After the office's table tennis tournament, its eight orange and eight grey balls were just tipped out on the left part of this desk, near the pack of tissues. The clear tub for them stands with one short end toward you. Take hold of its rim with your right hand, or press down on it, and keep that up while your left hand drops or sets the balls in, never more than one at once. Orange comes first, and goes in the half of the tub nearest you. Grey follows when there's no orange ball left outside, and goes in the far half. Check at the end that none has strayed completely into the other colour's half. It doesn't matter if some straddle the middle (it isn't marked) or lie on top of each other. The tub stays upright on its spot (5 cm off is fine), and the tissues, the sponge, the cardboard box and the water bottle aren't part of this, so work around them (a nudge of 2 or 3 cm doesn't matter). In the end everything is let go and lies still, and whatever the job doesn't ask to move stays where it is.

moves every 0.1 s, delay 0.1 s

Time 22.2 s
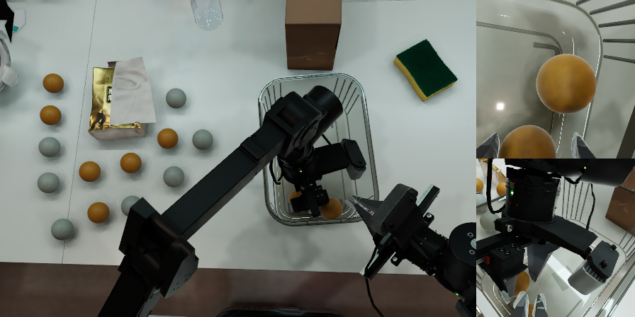C574 R530683281430537561565498576006 L516709286520592466520462410046

R505520494493502496500 L500496500
R506520495493502496500 L500497500
R506520495492502496500 L500497500
R505520495492502496500
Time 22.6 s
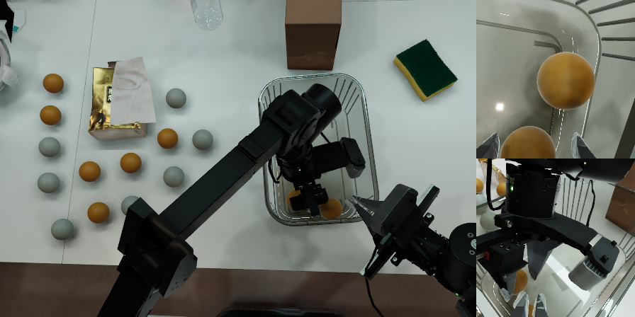C574 R530683281430536561565498576006 L515708286520592466520462410046

R505520494493502496500
R505520494493502496500
R506520495493502496500
R506520495492502496500
R505520495492502496500
R505520494493501497500 L501491500502497501500
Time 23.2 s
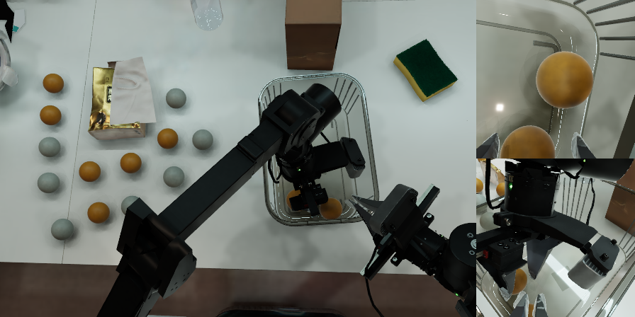C574 R530683281430537562565498576006 L515708286520592466520462410046

R505520495493502497500 L501482500504493502500
R505521494492501496500 L500467500507487505500
R505521494492502496500 L499459500509483507500
R505520494492502496500 L495456503510479507500
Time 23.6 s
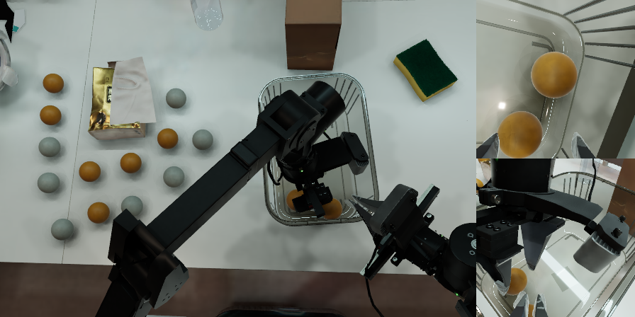C574 R530683281430536562565498576006 L516699286521594473529468410046

R506520495492502496500 L491456506511477507500
R506520495493502496500 L483462511511476507512
R505520495493502496500 L476466513511475506512
R505521494492502496500 L466475517510475506507
